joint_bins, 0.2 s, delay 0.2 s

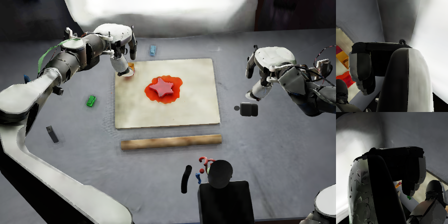R joints -39 -52 48 71 36 -104, 434 -172 90, 9 74 -67, -99 14 1, 44, tips 43 107 70, 44 38 76, 27 74 5, 42 71 -8, 54 69 -23. L joints 32 -74 98 71 -14 -32, 541 159 64, -19 -31 -93, 97 -21 -13, 41, tips 2 -102 81, 1 -35 81, 20 -69 19, 39 -66 14, 58 -65 9. Camera -102 93 1013, 45 -3 -89, -7 -100 0

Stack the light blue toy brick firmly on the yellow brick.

128 128 128 128 128 128 132 128 128 128 128 128 128 128 128 128 128 128 128 128 128 128 120 124 120 109 166 134 126 128 128 128 128 128 128 128 128 128 128 128 128 128 128 128
